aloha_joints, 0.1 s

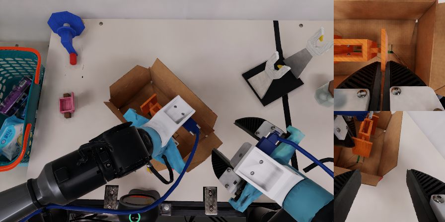R joints 39 38 -46 -4 54 -19, 182 -151 240, 61 44 -66, 76 -57 32, 61. L joints -62 91 -76 6 61 -18, 205 -23 148, 25 -24 -94, -71 -70 -1, 4. Camera 110 -32 700, 27 1 -96, 1 -100 -1
[-1.081, 1.594, -1.327, 0.111, 1.068, -0.307, 0.05, 0.687, 0.667, -0.804, -0.075, 0.947, -0.331, 0.65]

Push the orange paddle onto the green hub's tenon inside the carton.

[-1.081, 1.604, -1.264, 0.115, 0.991, -0.325, 0.00, 0.687, 0.667, -0.804, -0.075, 0.947, -0.331, 0.64]
